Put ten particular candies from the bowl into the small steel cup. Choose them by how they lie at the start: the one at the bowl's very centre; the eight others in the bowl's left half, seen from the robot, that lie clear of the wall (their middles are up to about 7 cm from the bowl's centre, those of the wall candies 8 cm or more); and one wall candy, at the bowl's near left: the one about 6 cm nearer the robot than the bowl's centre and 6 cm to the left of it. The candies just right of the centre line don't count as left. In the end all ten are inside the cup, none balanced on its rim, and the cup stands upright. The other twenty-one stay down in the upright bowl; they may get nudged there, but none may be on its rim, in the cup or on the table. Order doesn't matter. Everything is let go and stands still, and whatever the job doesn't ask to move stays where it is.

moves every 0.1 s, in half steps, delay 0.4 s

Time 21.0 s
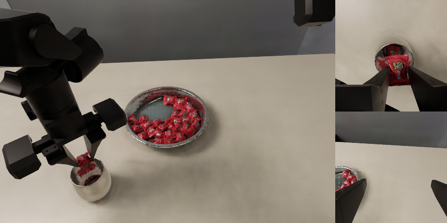C544 R564542350491563577599501511086 L455592311500600499579501561023

L500512500
L500526500
L500532500
L498530499
L498528499
L500530500
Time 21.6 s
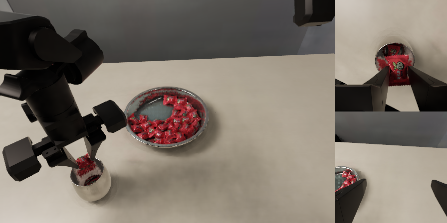C544 R564542350491563577599501511086 L455594311500600499579500561023

L499530502
L499526502
L499514502500500500514
L500504500500500500505
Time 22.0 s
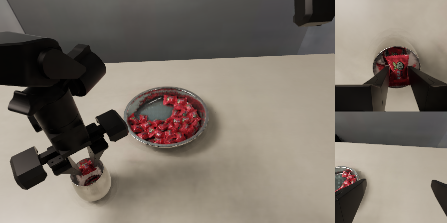C544 R564542350491563577599501511086 L455600310500600499579500561023

hold
hold
hold
hold
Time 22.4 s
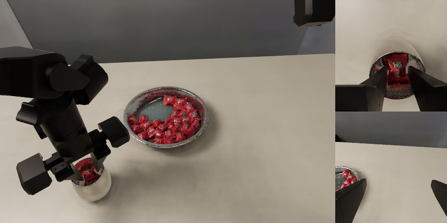C544 R564542350491563577599501511086 L455604311500600499579500561029

hold
hold
L500488500
L498476499
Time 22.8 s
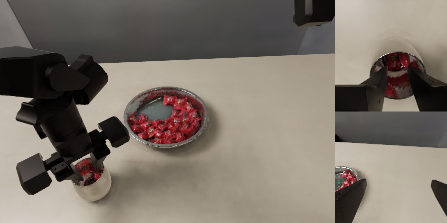C544 R564542350491563577599501511086 L455604311500600499579500561027

L500470500
L500470500
L501470498
L500470500
